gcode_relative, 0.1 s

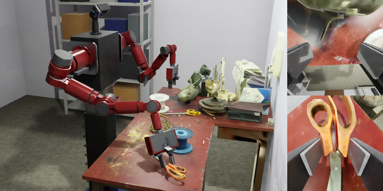R 613 -495 54, 38 -28 -88, -60 -80 0, 44. L 378 429 128, 1 0 -100, -3 -100 0, 78. Camera 948 -1737 860, -32 88 -34, 94 34 0

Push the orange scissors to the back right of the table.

T1 G91 G1 X3.0 Y-0.2 Z-4.8 A0.0 B0.0 C1.1 S0.0
T2 G91 G1 X0.0 Y0.0 Z0.0 A0.0 B0.0 C0.0 S77.7
